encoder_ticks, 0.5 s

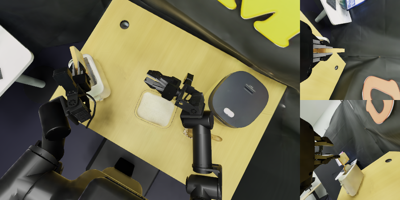R joints -28 -13 36 -76 -173 43 -48, 425 114 344, -2 100 0, -60 -2 -80, 31. L joints 26 9 19 -158 57 57 76, 318 392 336, 61 65 -46, 72 -69 -3, 14. Camera 297 39 1029, 7 4 -100, 50 -87 0
1734,1904,2458,1182,83,2540,1504,31,2344,2150,2261,254,2702,2695,2911,14

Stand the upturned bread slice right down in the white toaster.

1734,1904,2458,1182,83,2540,1504,32,2345,2146,2212,338,2682,2579,2956,12
